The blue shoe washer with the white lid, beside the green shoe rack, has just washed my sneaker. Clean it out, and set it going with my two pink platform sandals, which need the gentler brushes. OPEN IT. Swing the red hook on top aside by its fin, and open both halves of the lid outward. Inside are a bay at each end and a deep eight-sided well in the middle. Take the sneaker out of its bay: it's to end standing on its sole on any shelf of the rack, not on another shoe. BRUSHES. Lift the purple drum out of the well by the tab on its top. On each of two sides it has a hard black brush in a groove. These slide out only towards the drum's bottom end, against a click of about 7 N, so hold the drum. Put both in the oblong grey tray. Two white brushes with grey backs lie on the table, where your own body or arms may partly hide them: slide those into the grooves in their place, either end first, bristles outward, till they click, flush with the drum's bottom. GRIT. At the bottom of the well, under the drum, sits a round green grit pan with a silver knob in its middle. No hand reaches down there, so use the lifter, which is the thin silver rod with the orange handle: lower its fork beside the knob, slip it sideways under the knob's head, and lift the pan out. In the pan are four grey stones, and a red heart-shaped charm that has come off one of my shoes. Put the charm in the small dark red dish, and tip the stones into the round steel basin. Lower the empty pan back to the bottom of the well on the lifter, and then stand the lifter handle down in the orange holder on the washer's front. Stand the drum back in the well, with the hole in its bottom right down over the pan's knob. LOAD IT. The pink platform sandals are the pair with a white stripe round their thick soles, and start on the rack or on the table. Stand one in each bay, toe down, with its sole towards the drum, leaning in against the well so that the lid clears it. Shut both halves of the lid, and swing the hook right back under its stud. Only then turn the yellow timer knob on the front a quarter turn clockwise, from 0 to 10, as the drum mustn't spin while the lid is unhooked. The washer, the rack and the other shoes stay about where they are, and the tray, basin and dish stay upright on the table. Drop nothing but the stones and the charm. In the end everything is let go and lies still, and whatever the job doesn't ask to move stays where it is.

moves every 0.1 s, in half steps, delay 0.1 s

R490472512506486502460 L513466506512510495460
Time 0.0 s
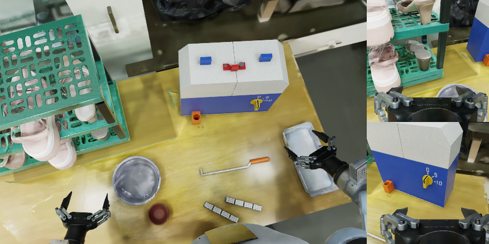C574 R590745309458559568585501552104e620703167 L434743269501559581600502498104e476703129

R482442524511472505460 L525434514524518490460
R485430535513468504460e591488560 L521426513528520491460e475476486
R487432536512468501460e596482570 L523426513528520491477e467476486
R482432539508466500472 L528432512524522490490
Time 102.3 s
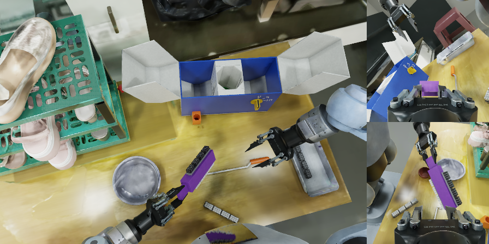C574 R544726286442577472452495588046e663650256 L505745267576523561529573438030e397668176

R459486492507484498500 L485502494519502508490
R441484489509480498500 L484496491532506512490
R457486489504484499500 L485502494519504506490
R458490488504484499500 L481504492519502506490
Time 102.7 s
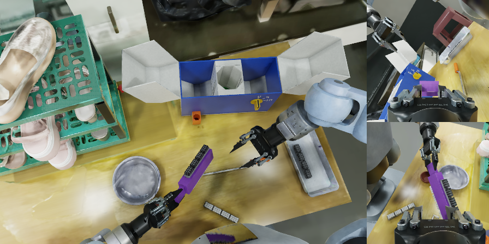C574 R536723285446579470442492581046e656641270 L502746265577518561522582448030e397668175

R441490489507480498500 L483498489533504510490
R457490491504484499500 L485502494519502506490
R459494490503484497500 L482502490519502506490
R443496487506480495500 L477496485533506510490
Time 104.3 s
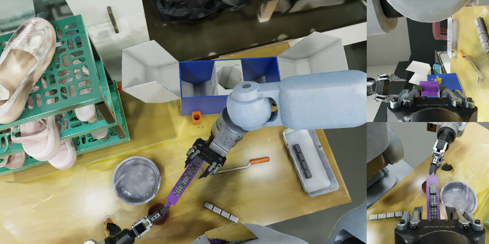C574 R507729277462585463418488555046e620630302 L492746255582498558498600507030e398671174

R497512491 L492496498506500502490
R497512491 L492496498506500502490
R497510491 L492496498506502502490
R498506493 L494496498
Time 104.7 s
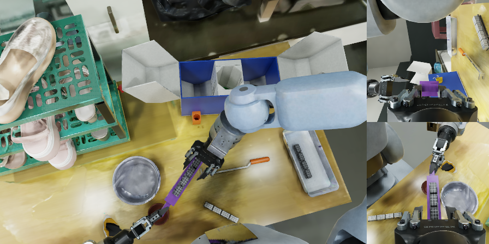C574 R506731277462585463418488555046e619630302 L492746254582497557496599510030e398671174

R502504494 L494496500
R501502496 L496496501
R501502496 L496496501
R501502496 L496494501
R501502496 L496494501
R501502496 L496494501
L496494501
L496494501
L498498501
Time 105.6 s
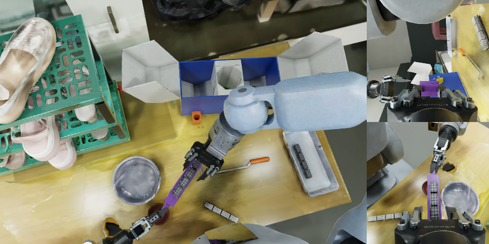C574 R506731276463585463417488555046e619631303 L492746254582497557496599511030e398670174

hold
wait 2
R496510499
R492520498
R493522496
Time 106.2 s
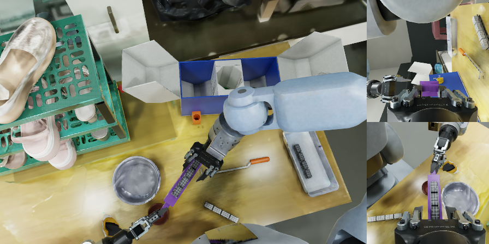C574 R506733275462585463417488555046e618632303 L491746254582497557496599511030e398670174

R494516500502498501500
R494514500
R494512500
R496512501
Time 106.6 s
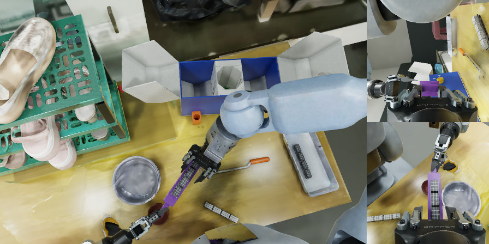C574 R505736275463585463417487555046e616633305 L491746254582497557496599511030e398670174

R496510501
R494510500
R496506501
hold
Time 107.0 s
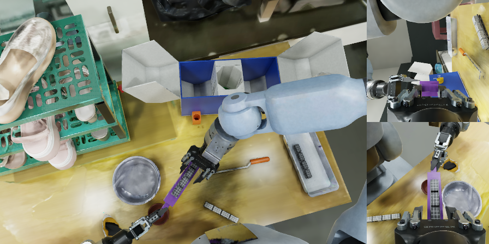C574 R504738275463585463417487555046e615634305 L491746254582497557496599511030e398670174

hold
hold
R499500502502500501460
R499500502502500501460
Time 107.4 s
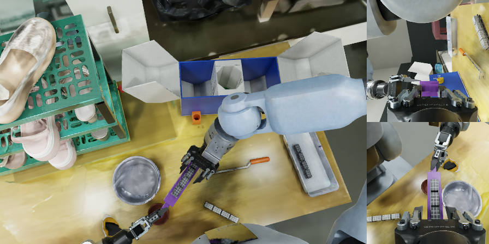C574 R504738275462585463417487555035e615634306 L491746254582497557496599511030e398670174

R500500500500498500466
R501500498500498500482
R501500498500500500482
R500500500500500500482
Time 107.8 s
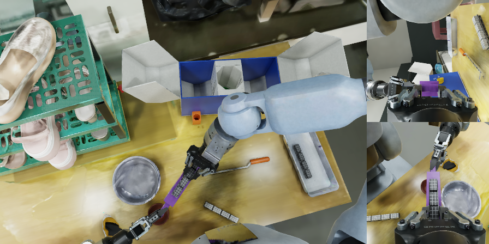C574 R504738275462585463417487554020e615634305 L491746254582497557496599511030e398670174

R508498509
R513498519
R530498540
R541496560
R534498548
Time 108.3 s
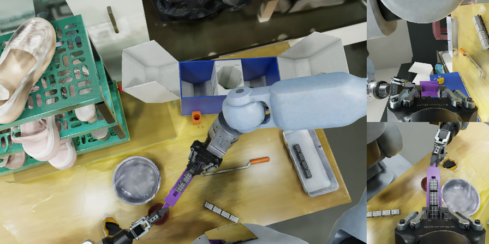C574 R508738281462585463417486554020e619634304 L492746254582496557497599511030e398671174

R531498549
R538496555
R533496549
R531496549
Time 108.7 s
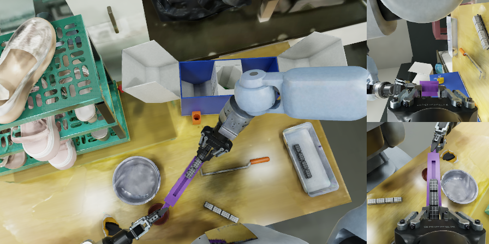C574 R515737291462585463417487554020e624634301 L491746254582497557496599511030e398670174

R535492556
R531494551
R531496551
R538494555
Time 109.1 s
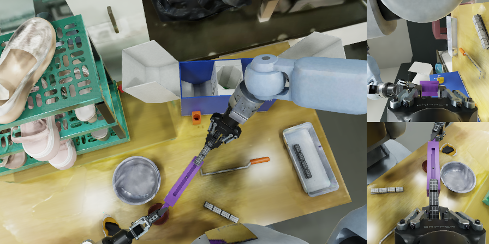C574 R521737299463585462416487553020e627634299 L491746254582497557496599511030e398670174

R533494549
R525496535500516500490
R526498526498528501490
R530500517497536503490
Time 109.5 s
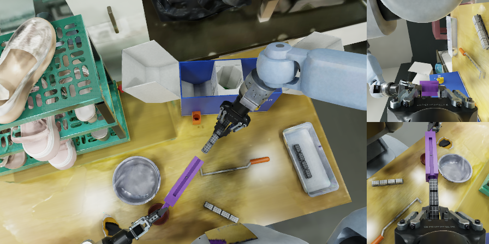C574 R528737308459585466423487562020e633635294 L491746254582497557496599511030e398670174

R528500510497538503490
R527500506495538503490
R525500505497536503490
R530502505497536503490
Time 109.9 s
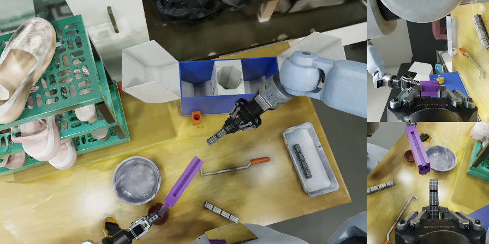C574 R534738311449583478444487582020e645639284 L491746254582497557496599511030e398670174

R532502503495536503490
R544506500495538503490
R552510499497538503490
R556514494498536501490
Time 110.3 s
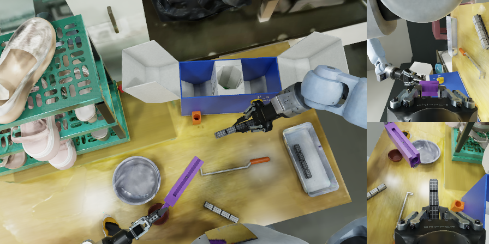C574 R544740313444582491469489595020e656644270 L491746254582497557496599511030e398670174

R558514494498536501490
R559514490497534503490
R562516489498532501490
R545512490499524502490
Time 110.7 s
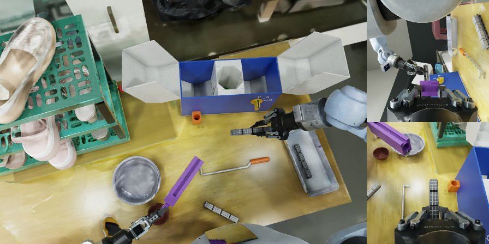C574 R558744312443582504495491599020e664653251 L491746254582497557496599511030e398670174

R544512492499524502490
R557516492498528501490
R545514490498522501490
R545514490499522502490
